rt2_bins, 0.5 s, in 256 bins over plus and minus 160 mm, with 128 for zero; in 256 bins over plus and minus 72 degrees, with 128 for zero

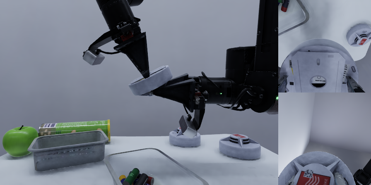R 345 -58 174, 9 100 3, -98 10 -19, 44. L 336 -31 215, 13 -41 -90, 99 1 14, 68. Camera -46 -30 183, 100 3 -4, 3 -100 -2

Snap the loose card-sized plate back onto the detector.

0 141 134 127 125 111 121 255 131 184 151 128 128 128 55
